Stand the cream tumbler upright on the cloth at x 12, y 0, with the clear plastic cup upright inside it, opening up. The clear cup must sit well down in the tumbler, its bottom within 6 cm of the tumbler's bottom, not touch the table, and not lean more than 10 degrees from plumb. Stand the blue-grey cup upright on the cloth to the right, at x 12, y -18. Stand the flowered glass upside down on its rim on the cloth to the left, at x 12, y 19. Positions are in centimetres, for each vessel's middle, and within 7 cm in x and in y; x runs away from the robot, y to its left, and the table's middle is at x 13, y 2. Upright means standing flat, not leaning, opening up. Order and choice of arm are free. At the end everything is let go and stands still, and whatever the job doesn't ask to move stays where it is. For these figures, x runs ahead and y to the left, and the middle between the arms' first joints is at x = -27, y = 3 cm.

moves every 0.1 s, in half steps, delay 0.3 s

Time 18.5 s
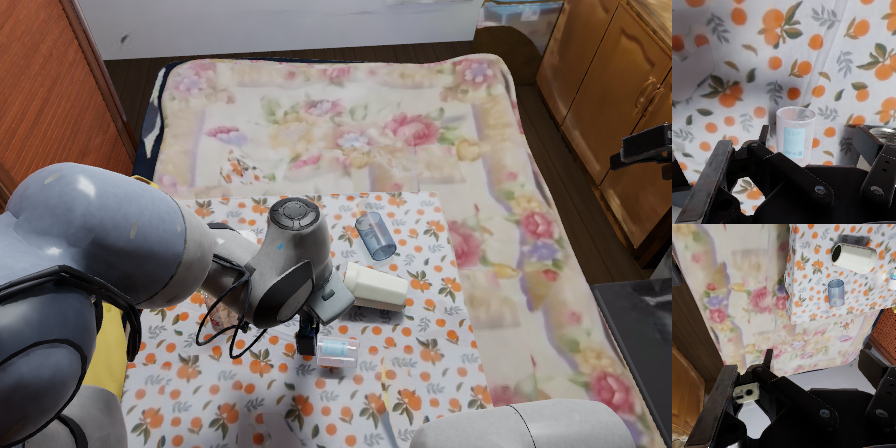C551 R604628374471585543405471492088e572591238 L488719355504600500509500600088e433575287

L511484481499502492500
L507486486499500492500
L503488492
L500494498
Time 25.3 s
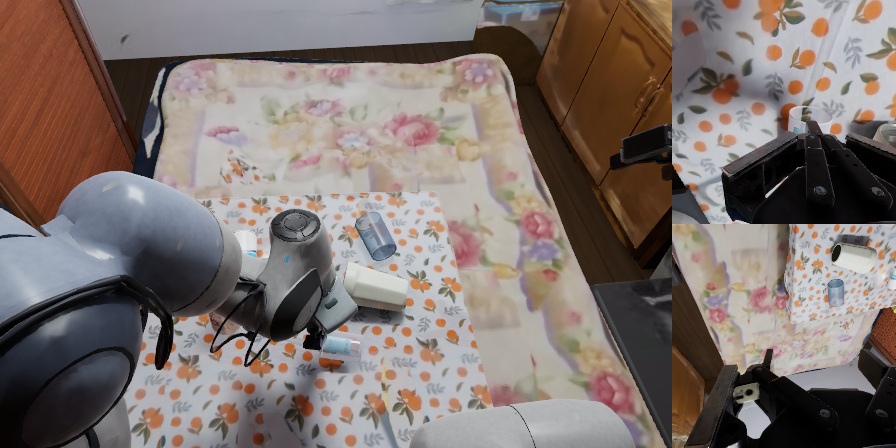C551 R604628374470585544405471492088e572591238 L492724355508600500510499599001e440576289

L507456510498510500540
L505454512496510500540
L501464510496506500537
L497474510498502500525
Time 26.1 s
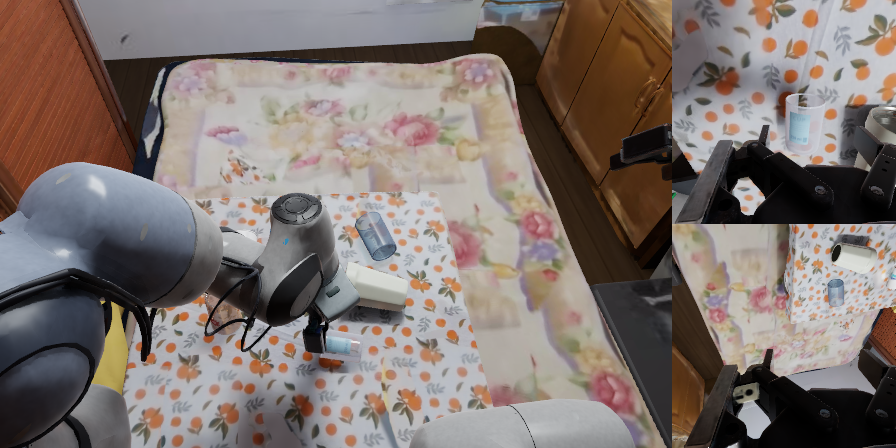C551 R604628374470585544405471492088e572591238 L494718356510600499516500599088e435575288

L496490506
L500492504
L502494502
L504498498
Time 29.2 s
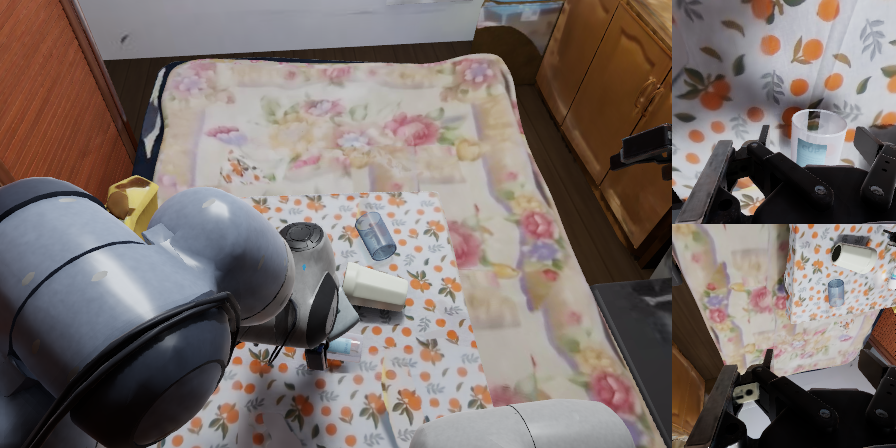C551 R604628374471585544405471492088e572591238 L494734354509599496515502599088e455580292

L495518518
L495516516
L495516516
L495516512
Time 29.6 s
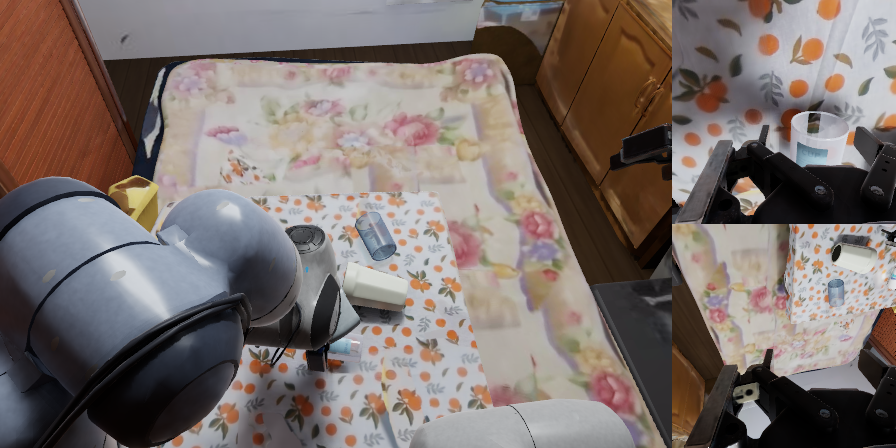C551 R604628374471585544405471492088e572591238 L494736354509600496515502599088e457581293

L497512510
L500506506
hold
hold
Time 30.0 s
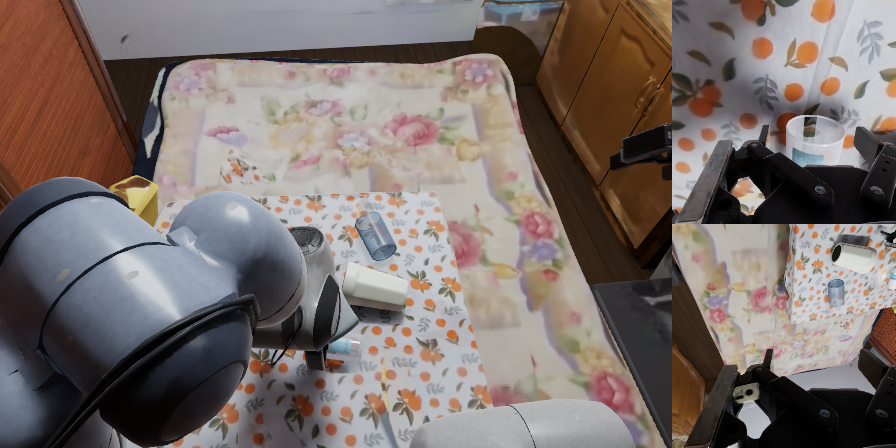C551 R604628374471585544405471492088e572591238 L494737356509600498516501599088e459582293

L502496498
L500496496
L500496496
L500496496
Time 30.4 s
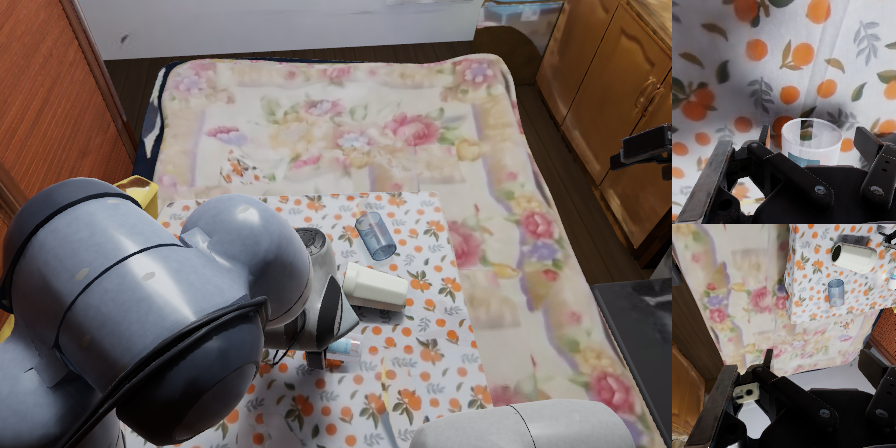C551 R604628374471585544405471492088e572591238 L494738357508600499516500599088e461583294

L500496496
L500496496
L500496496
L500496496
L500496496500500500460
L500496496500500500460
L500494496500500500460
L500494496500500500460
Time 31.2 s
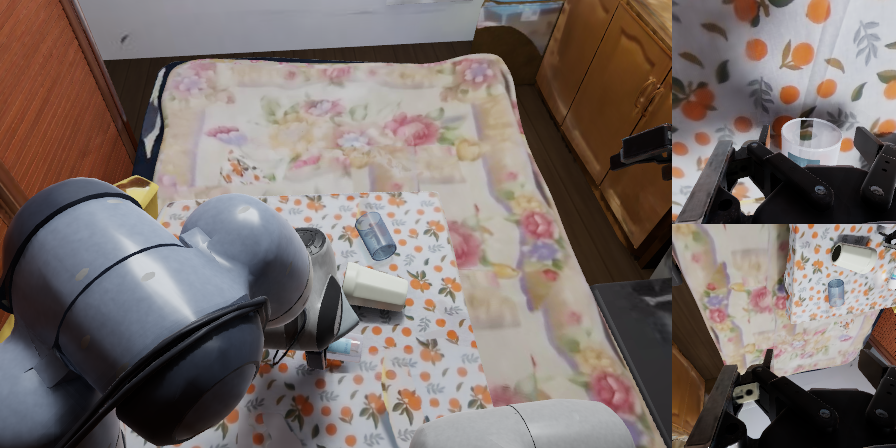C551 R604628374471585544405471492088e572591238 L494738357508600499516500599088e461583294

L500494496500500500460
L498494496500500500460
L498496496500500500460
L496496496
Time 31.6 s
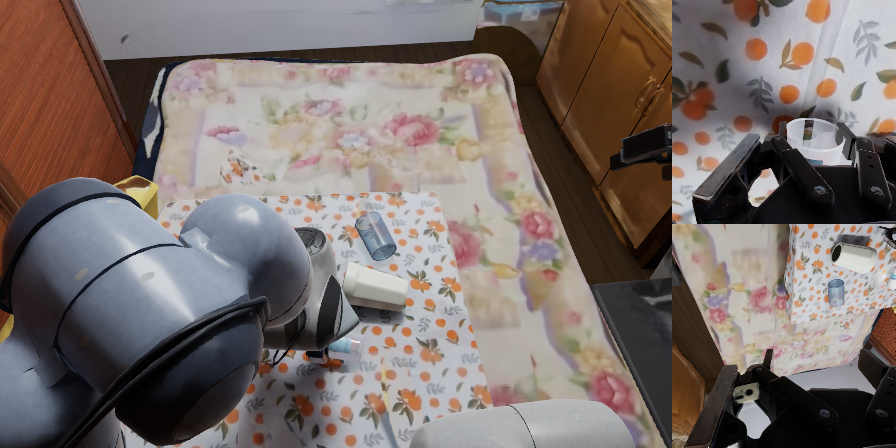C551 R604628374471585544405471492088e572591238 L494738357508600499516500599055e461583294

L494492496
L496486498
L496476498
L500470498
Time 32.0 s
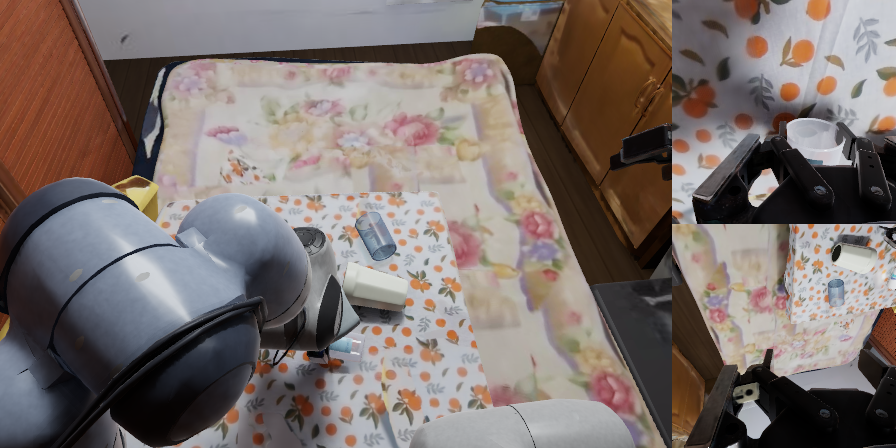C551 R604628374471585544405471492088e572591238 L494738356509600499516500599055e460582293

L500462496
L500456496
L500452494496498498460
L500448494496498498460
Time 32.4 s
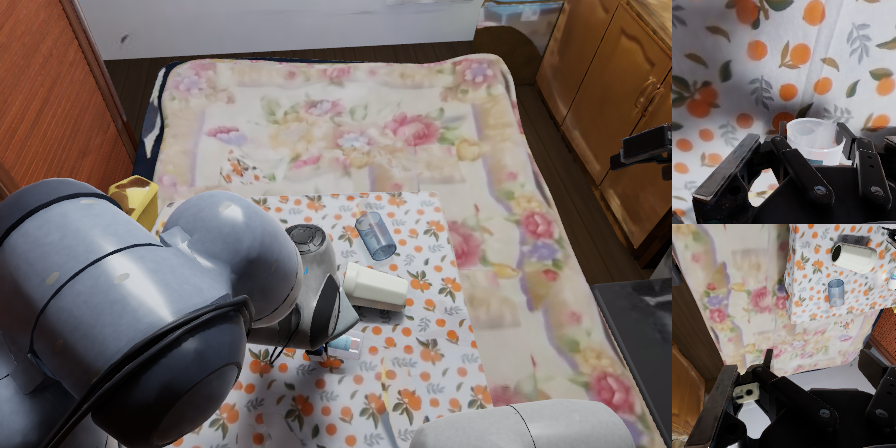C551 R604628374471585544405471492088e572591238 L494735357508600500517499599054e457581292

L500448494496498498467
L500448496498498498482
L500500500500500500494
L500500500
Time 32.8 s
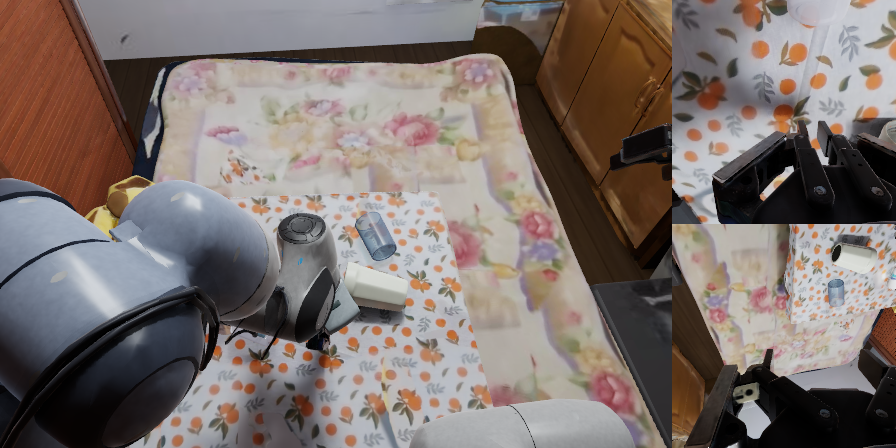C551 R604628374471585544405471492088e572591238 L494728357508600499517499599012e450578290

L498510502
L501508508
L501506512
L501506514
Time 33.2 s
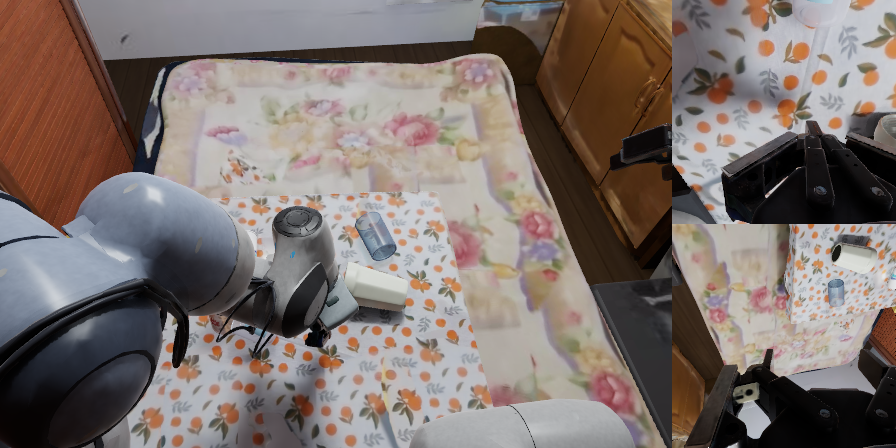C551 R604628374471585544405471492088e572591238 L493725355509600499517500599001e444576289

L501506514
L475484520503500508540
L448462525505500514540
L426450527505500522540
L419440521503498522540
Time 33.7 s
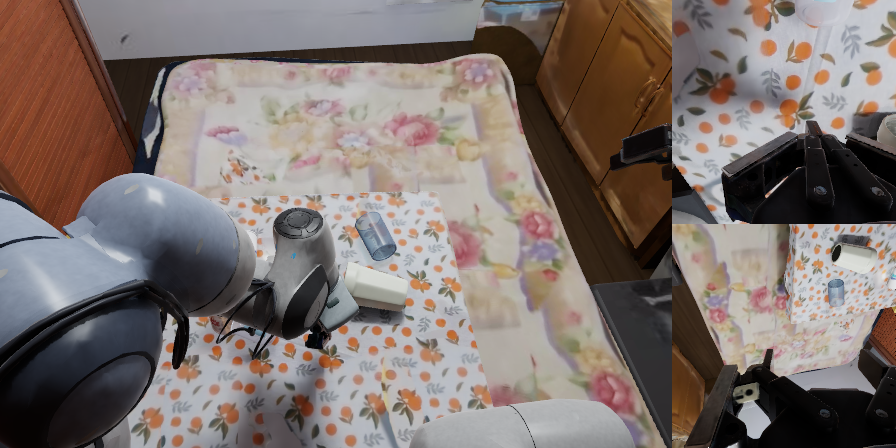C551 R604628374471585544405471492088e572591238 L493725355508600499517500598001e443576289

L419438519503498520540
L413442520503498522540
L410450522502498524537
L415456521504498524525
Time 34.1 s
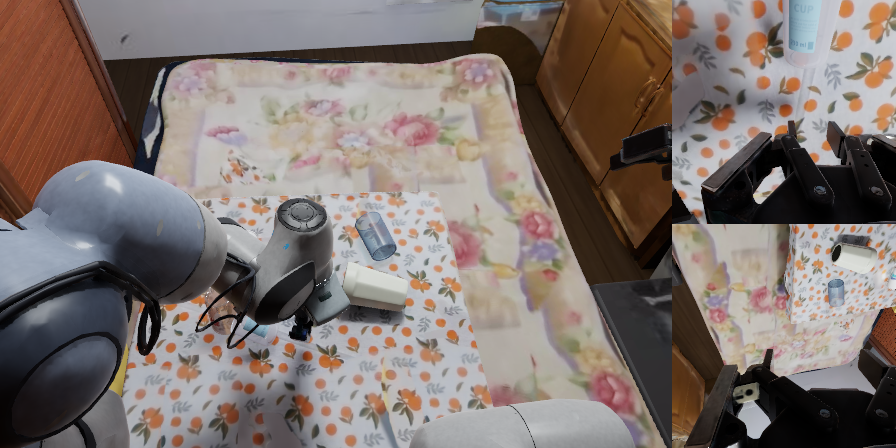C551 R604628374471585544405471492088e572591238 L483721359496600502519499598045e436575289

L437466520505498520512
L447474519505498516500
L453482519503498514500
L455486519503498514500
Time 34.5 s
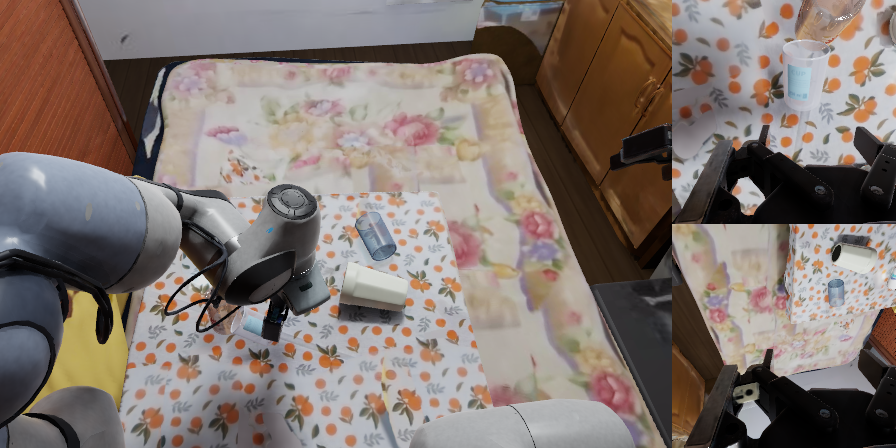C551 R604628374471585544405471492088e572591238 L470715361485599503520500598088e427574287

L457486517503498512500
L463486518503498510500
L467486516503498510500
L469488514503498510500
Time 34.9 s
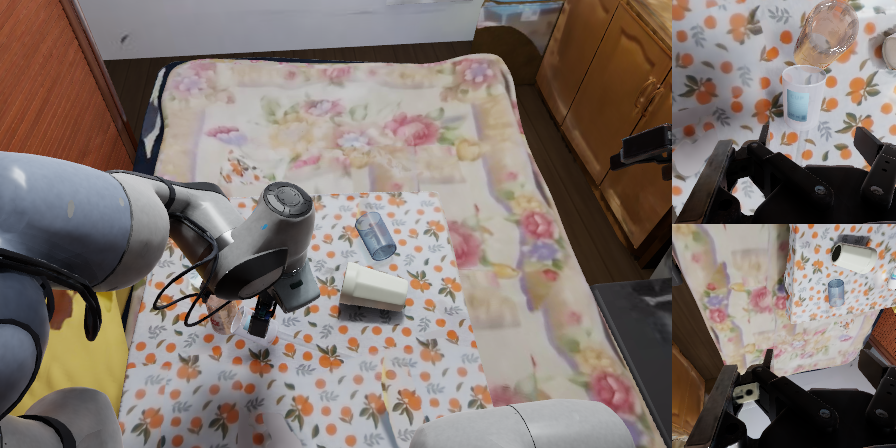C551 R604628374471585544405471492088e572591238 L464714362480598504520500598088e425574286

L469488514503498510500
L471488514503496510500
L473488512503496508500
L479488513504496506500
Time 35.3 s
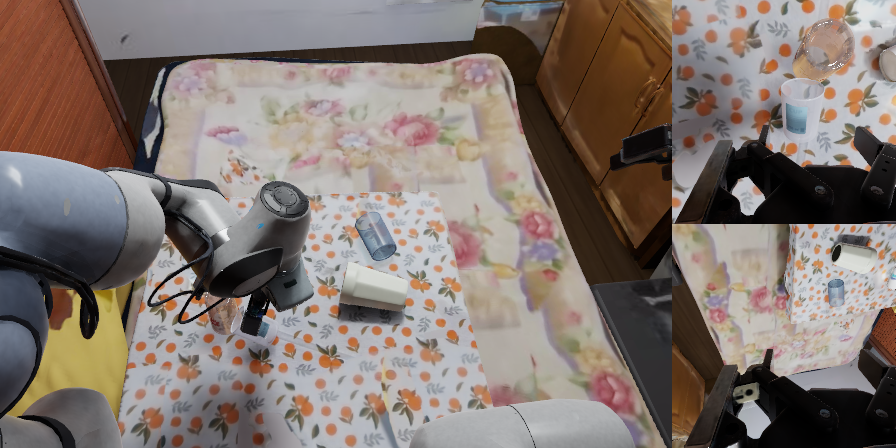C551 R604628374471585544405471492088e572591238 L461714363477597504520501598088e425574286

L483488511504498506500
L487488509504498506500
L487488509504498506500
L490488507504498504500
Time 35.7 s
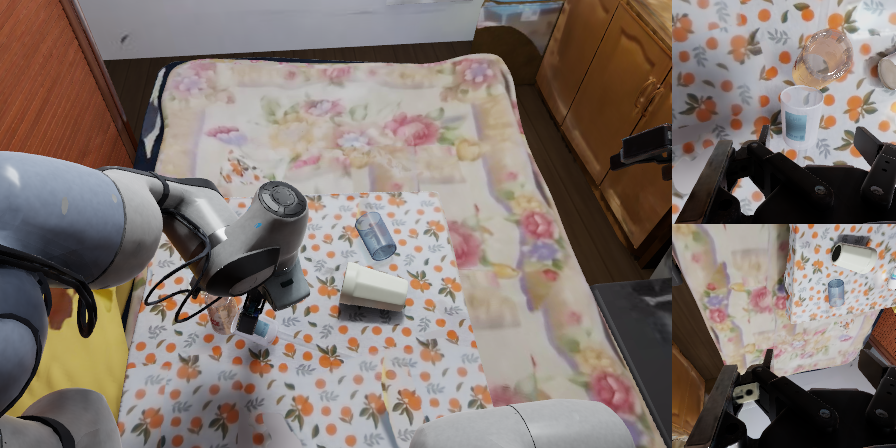C551 R604628374471585544405471492088e572591238 L459714364476597504520501598088e425574286

L488488507502498504500
L490490507
L494490506
L498492506
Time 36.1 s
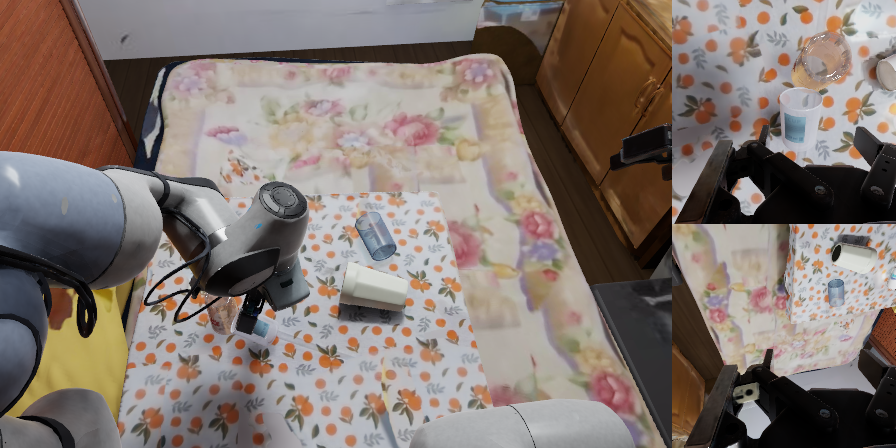C551 R604628374471585544405471492088e572591238 L458714364474597505520500598088e424574286

L502494504
L502496502
hold
hold
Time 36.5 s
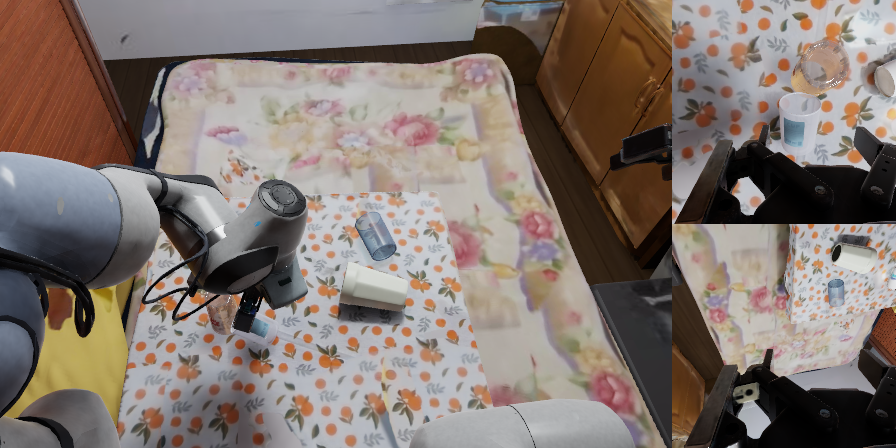C551 R604628374471585544405471492088e572591238 L457713365473596505519500598088e424574285

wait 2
L498524500501496508500
L496548498503492514500
L492570499503492514500
L490588501501496512500
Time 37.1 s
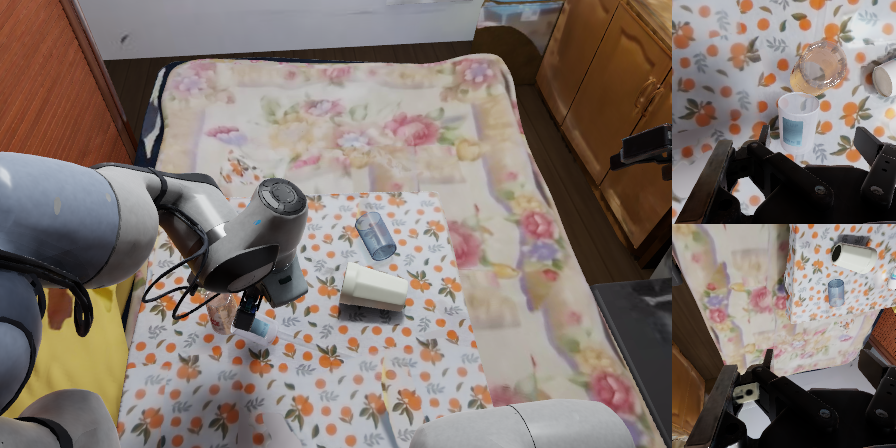C551 R604628374471585544405471492088e572591238 L457713365473596505519500598088e424574285

L490592505501498510500
L490578505500500506500
L492568503
L494556504
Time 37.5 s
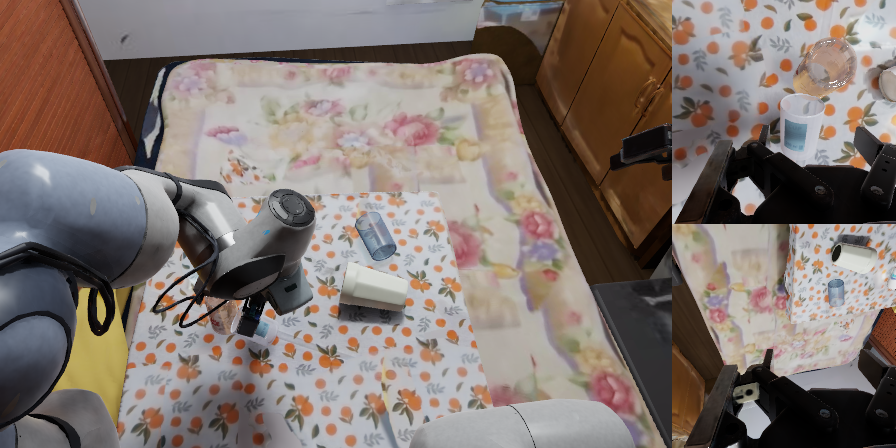C551 R604628374471585544405471492088e572591238 L456718364469595506516499599088e430575288

L496550504
L496544504
L496542502
L496542500
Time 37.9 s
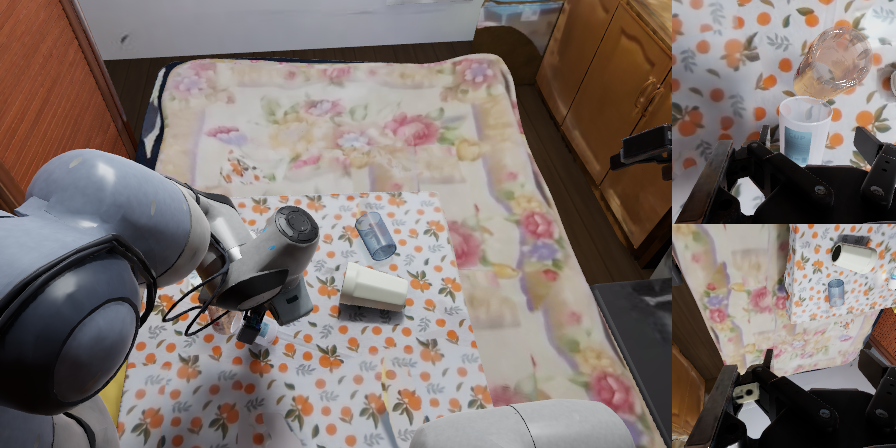C551 R604628374471585544405471492088e572591238 L455725365467594507517499599088e438576292

L498542500
L498542500
L498542500
L496538500
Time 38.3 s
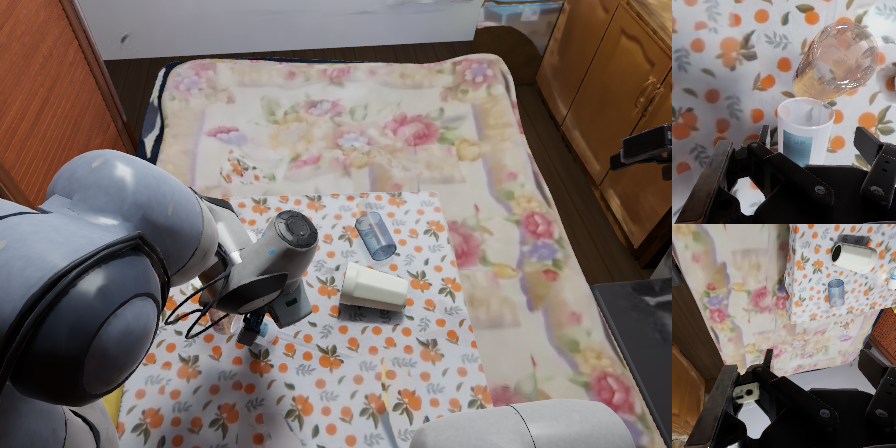C551 R604628374471585544405471492088e572591238 L455728365467594507517499599088e441577294

L496532500
L498528500
L498524500
L500524500
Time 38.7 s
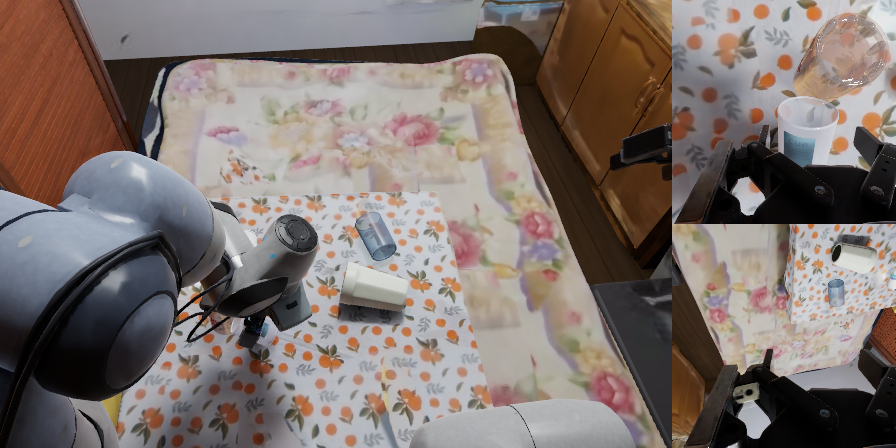C551 R604628374471585544405471492088e572591238 L455730365467594507517499599088e443578295

L500524502
L498522502
L496516502
L496508502
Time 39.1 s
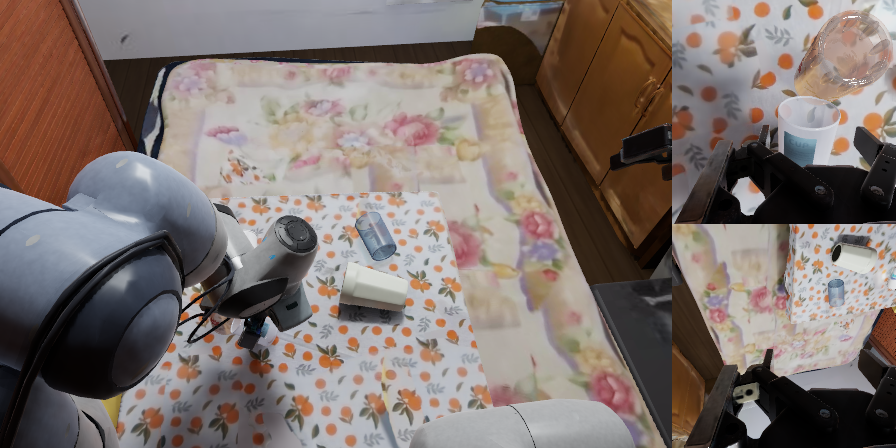C551 R604628374471585544405471492088e572591238 L455731365467594506516499599088e444578295

hold
L502494504
L504492504
L502494502
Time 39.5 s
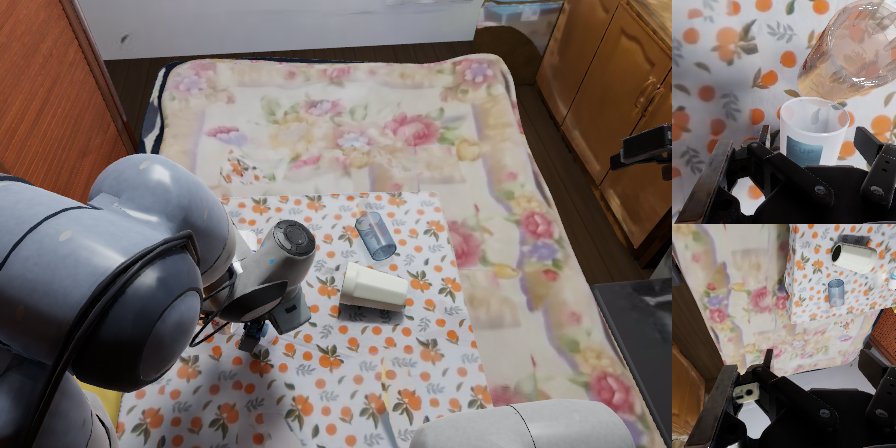C551 R604628374471585544405471492088e572591238 L454734365467594505515500599088e447579297

L502496500
L500496498
L500496498
L500496496
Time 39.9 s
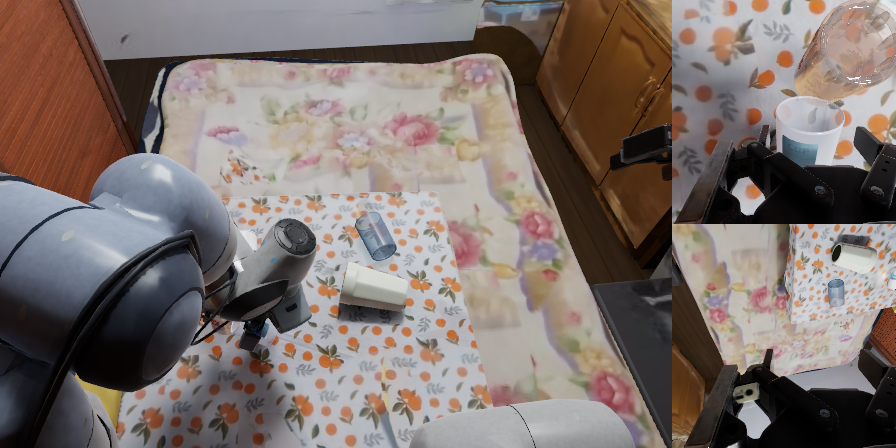C551 R604628374471585544405471492088e572591238 L454734366467594506516499599088e447579297

L500496496
L500496496
L498496494
L499494490
L499494488
L501494486
L501494488
L501494488
L501496488
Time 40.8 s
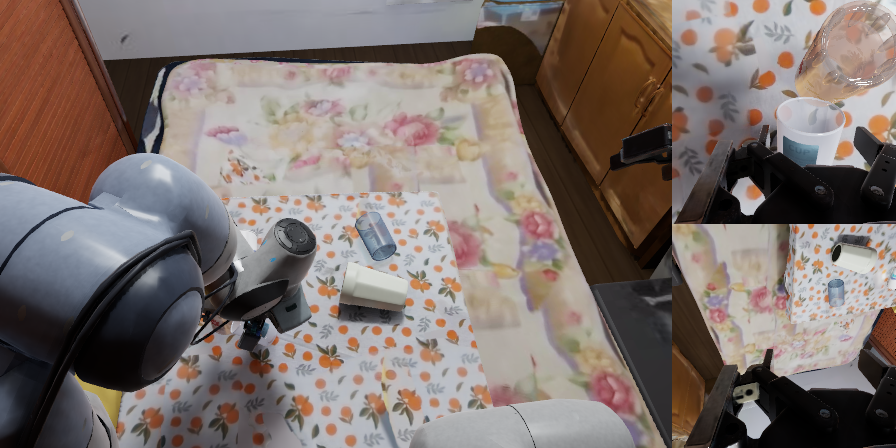C551 R604628374471585544405471492088e572591238 L454734365467594505516500599088e447579297

L501496488
L501496488
L501496490
L501496490
L500498494
hold
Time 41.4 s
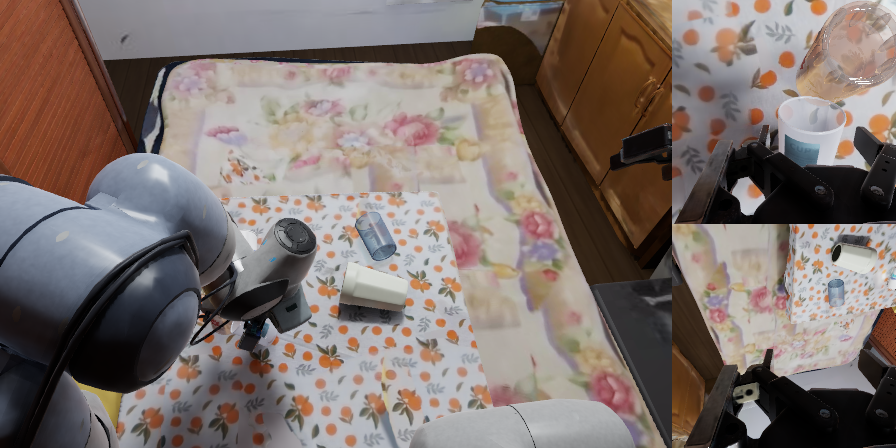C551 R604628374471585544405471492088e572591238 L454733365467594505516500599088e447579297

hold
hold
L498502504
hold
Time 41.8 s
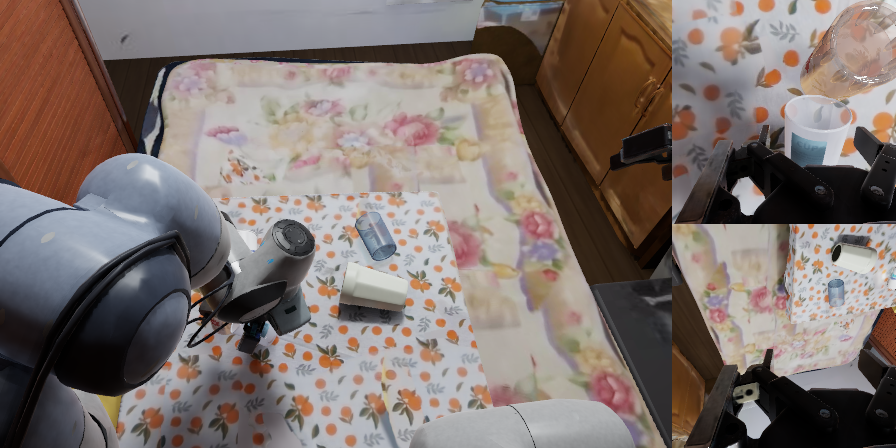C551 R604628374471585544405471492088e572591238 L454733363468595505516500599088e445578296

hold
hold
hold
hold
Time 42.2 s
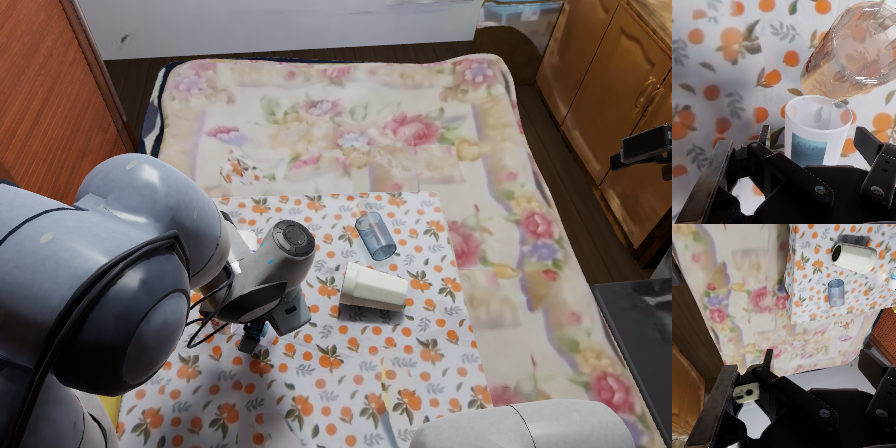C551 R604628374471585544405471492088e572591238 L454733363468594505516500599088e445578296

hold
L498502502500500502460
L500502502500500502460
L500502502500500502460
L500502502500500502460
L500502502500500502460
L500502502500500502460
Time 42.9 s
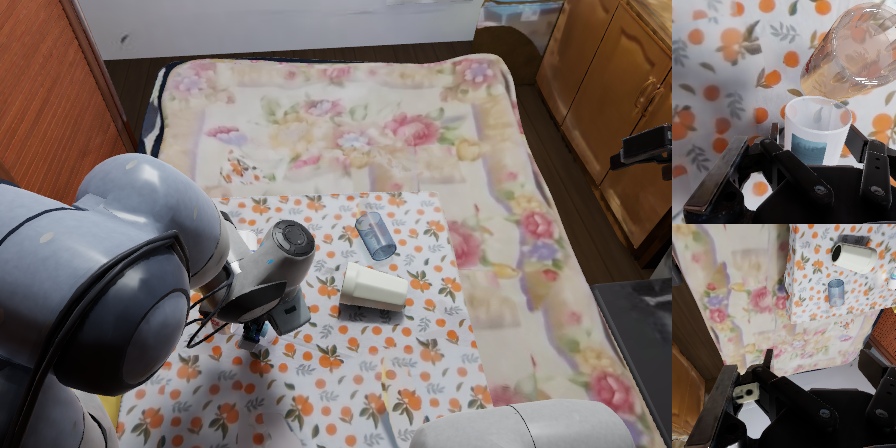C551 R604628374471585544405471492088e572591238 L454733364468594505516500599063e445578296

L500502502500500502460
L500502502500500502460
hold
L500502504
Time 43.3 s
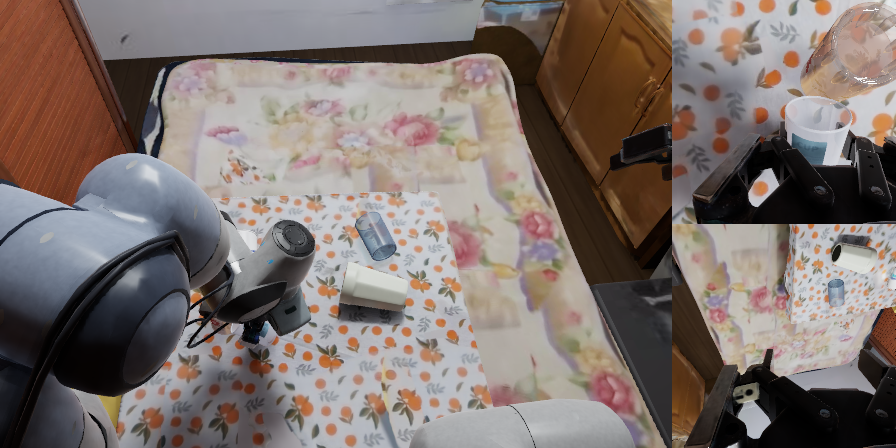C551 R604628374471585544405471492088e572591238 L454733363468594505515500599055e445578296

L500502504
L500502504
L500502504
L500502504
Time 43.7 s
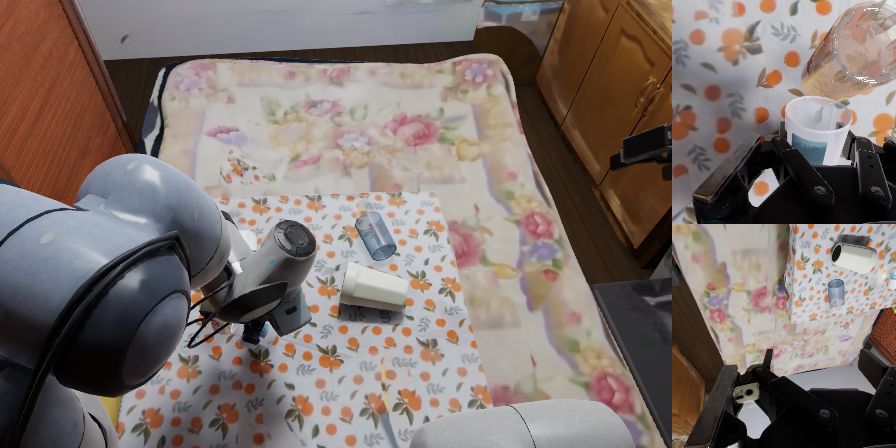C551 R604628374471585544405471492088e572591238 L454733363467594505516500599055e445578296

L500502504
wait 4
L504496500
L506492498
L512484499
L518476497
L524466498
L530460496
L534454496
L536450494
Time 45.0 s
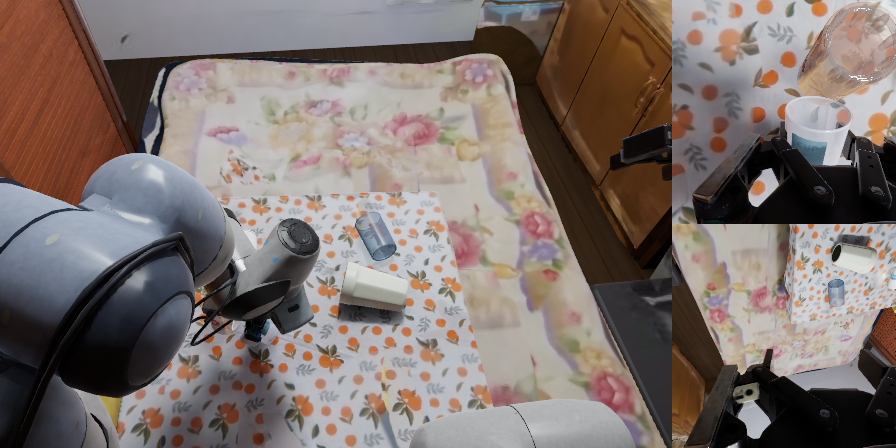C551 R604628374471585544405471492088e572591238 L455732365466594506515500599055e446579296

L535450492498498494490
L533452490499498492490
L525460486497498492490
L519468481497498492490
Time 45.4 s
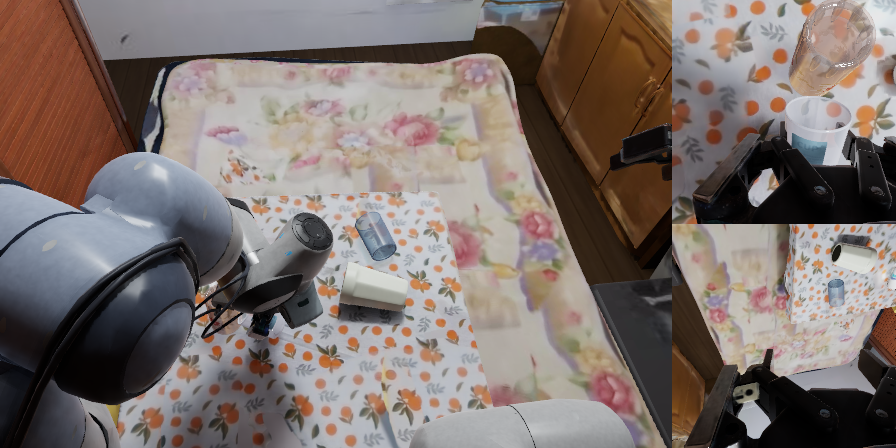C551 R604628374471585544405471492088e572591238 L458729367464593507516499599055e446578295

L513474479497498492490
L511478479497498492490
L511478479495498492490
L511478479495498492490
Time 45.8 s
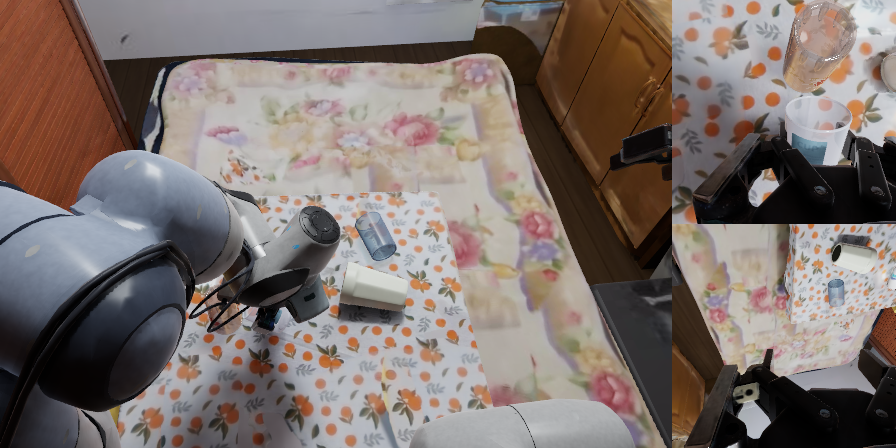C551 R604628374471585544405471492088e572591238 L460726368464593508517498599055e445578294

L511480481497498492490
L509482485497500492490
L507488486499502492490
L503494490498502494490
